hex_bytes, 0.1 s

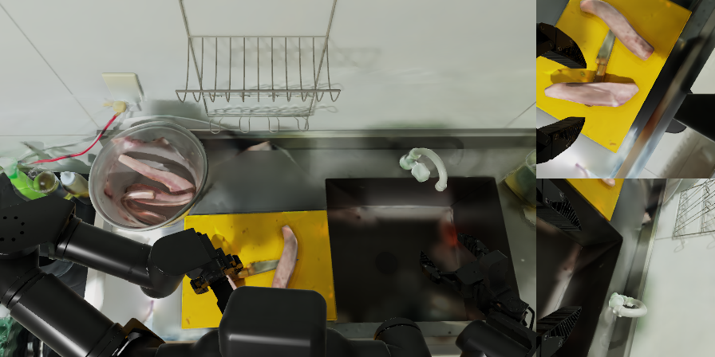R 450 1069 212, -33 55 76, 92 -1 40, 105. L -104 1095 122, 4 100 -6, -86 0 -51, 76. Camera 1239, 2 94 34, 100 -2 0

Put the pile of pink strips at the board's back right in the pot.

80080080080080080000080D7FC8728017FC809467
